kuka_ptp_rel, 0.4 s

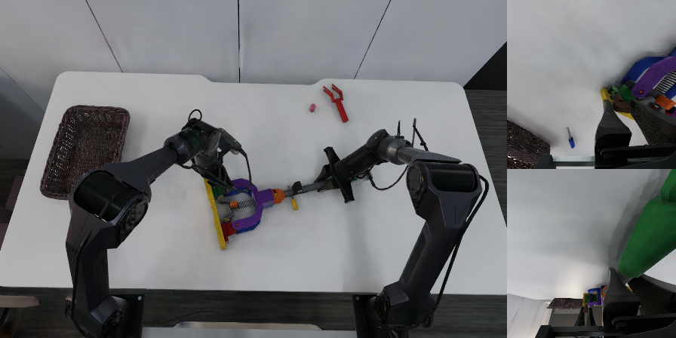R joints -3 124 -68 37 53 45, 337 -209 21, -12 52 -84, -97 -26 -2, 21. L joints -31 120 -81 0 56 14, 336 105 74, -2 0 -100, -70 -72 1, 36. Camera -9 15 903, 41 -3 -91, -1 -100 3

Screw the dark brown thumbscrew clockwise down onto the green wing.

R: GRIP(0.0)
L: PTP_REL {A1 0.20, A2 -0.06, A3 0.17, A4 -0.29, A5 -0.14, A6 -44.52}
L: GRIP(35.8)
